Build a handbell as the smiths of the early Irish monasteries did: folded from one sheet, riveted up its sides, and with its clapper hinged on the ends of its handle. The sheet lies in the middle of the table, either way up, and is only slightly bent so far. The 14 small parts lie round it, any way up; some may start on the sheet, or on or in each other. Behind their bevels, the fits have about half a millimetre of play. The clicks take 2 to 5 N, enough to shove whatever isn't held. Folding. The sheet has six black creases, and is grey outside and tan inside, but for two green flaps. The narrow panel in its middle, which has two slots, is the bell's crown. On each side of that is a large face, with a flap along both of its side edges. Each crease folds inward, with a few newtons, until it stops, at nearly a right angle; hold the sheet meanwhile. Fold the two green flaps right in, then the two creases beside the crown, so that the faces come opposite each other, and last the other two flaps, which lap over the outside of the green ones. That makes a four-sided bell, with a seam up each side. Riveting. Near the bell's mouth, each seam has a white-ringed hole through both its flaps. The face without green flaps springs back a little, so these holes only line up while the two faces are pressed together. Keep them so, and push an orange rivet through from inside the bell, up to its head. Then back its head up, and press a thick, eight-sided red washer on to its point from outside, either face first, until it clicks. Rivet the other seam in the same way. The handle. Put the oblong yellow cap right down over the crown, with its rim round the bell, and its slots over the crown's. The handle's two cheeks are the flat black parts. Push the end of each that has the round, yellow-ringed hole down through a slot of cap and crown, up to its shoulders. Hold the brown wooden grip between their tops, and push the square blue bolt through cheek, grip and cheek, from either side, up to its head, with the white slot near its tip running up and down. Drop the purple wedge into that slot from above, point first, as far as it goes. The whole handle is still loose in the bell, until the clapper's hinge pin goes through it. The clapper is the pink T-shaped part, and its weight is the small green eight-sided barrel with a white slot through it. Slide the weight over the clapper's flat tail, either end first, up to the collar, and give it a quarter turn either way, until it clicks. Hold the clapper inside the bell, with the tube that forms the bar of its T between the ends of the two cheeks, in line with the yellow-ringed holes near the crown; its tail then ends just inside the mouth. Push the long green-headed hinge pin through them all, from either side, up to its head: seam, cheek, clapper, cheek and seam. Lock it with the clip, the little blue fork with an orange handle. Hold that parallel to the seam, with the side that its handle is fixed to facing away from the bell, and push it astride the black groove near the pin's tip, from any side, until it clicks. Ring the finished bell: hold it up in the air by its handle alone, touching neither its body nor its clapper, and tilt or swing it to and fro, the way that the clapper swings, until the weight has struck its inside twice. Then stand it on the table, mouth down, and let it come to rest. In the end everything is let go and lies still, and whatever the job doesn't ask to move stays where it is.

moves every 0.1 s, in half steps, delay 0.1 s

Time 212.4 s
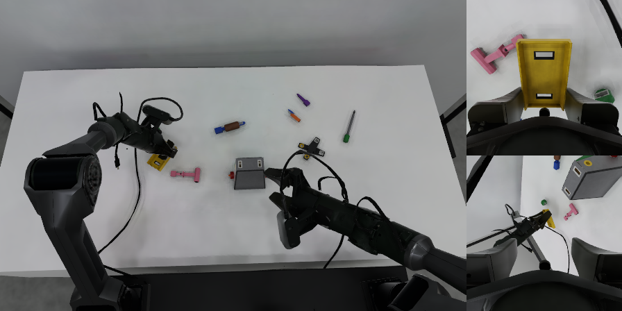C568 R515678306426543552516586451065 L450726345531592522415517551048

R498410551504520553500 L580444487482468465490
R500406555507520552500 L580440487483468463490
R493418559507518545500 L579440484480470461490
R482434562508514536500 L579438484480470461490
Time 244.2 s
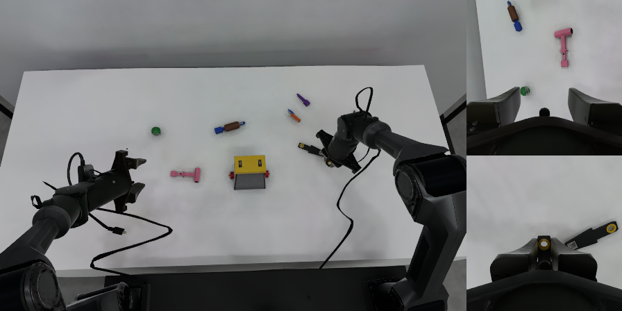C568 R568731337506600501436503577015 L441700320528579554491559420058

R542524460500470500490
R533536467498476499490
R525544473498482499490
R517538480500486500490
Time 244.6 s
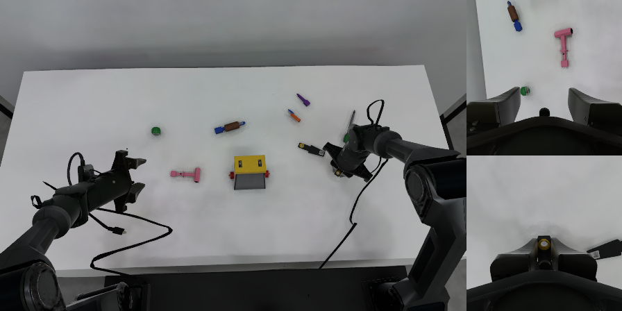C568 R573734331505600502425502566015 L441700320528579554491559420058

R514534485498492499490
R508530491
R507528493
R507526493
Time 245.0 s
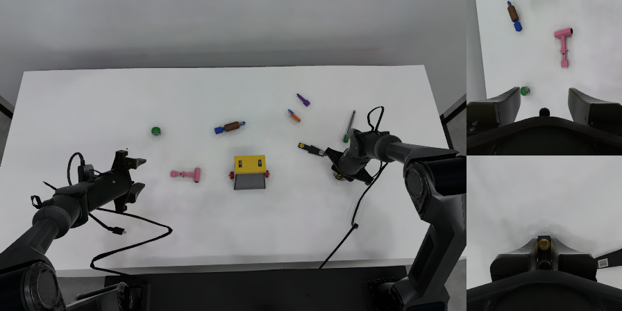C568 R574738330504600503423501564015 L441700320528579554491559420058

R506520490
R506516490
R506514490497498498514
R506512490497498498510
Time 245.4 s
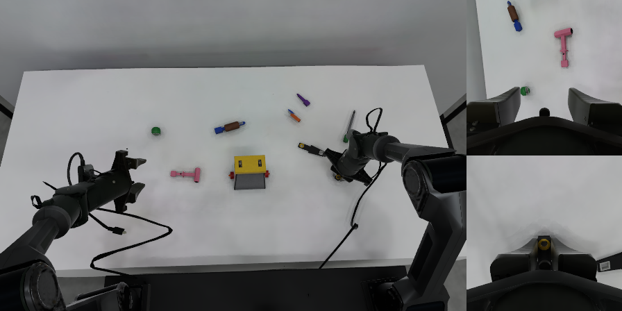C568 R574740331504600503423501563017 L441700320528579554491559420058

R506512490497498498507
R506512490
R506510490
R504506493
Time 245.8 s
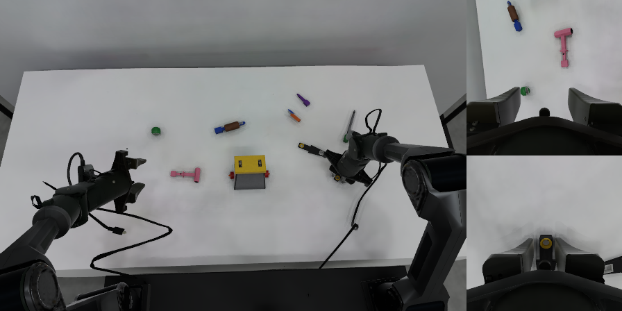C568 R575741330505600503422502563025 L441700320528579554491559420058

R504502498
hold
R500484500
R499468502
R499456502
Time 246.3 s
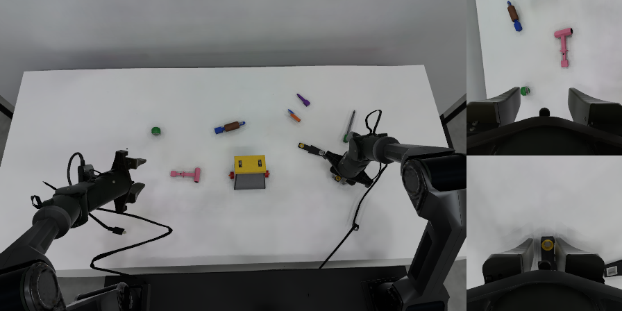C568 R575741329505600502422503563025 L441700320528579554491559420058

R499448502
R497462501
R496476502
R497484505
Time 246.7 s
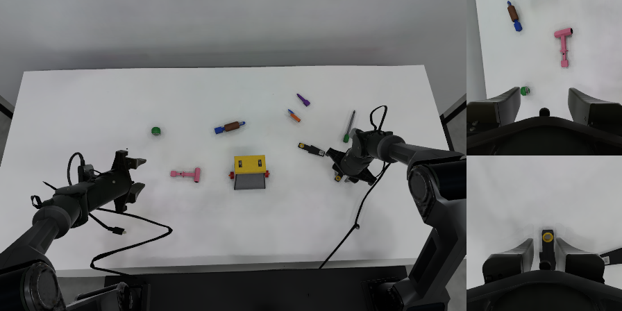C568 R576735329506600502422503563025 L441700320528579554491559420058

R497488505
R497488505
R497490505
R496494502
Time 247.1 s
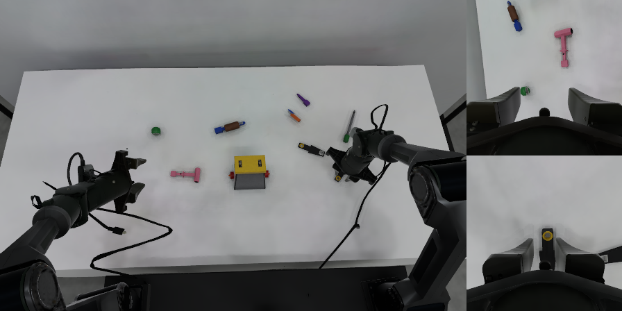C568 R576734329506600502422503563025 L441700320528579554491559420058

R497496501
hold
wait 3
R513504518507494497508
R526506533513488494508
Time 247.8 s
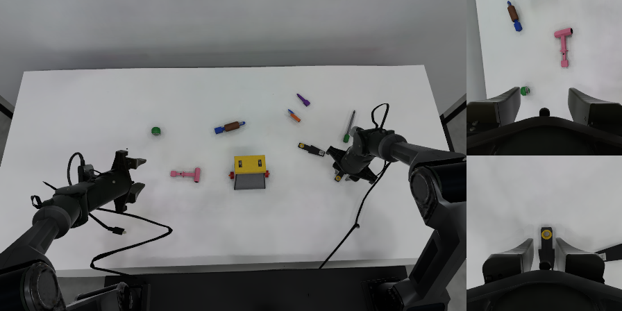C568 R575734330506600503422503562026 L441700320528579554491559420058

R540508556525480490500
R552510574532474487500
R541510558525478490500
R537508557525476490500
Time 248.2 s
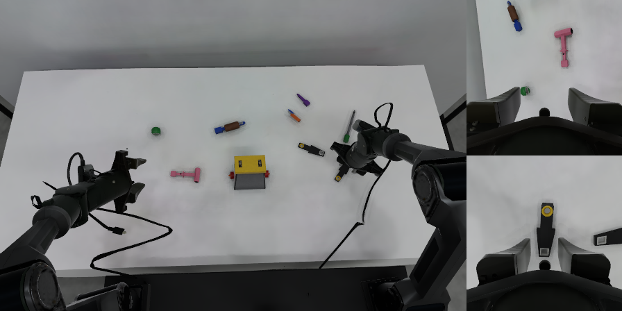C568 R581734337509598515416500555032 L441700319528579554491559420058

R537506564528472490500
R539504573534466488500
R537500576534462488500
R529498573534460488500
